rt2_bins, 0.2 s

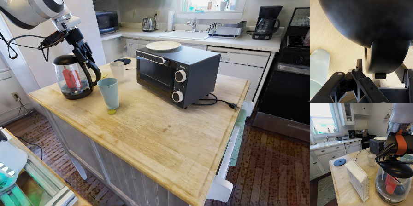R 481 109 157, 18 -25 -95, 82 58 0, 55. Camera 33 -565 399, 69 47 -55, 54 -84 -4

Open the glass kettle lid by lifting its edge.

0 128 128 128 128 128 128 97
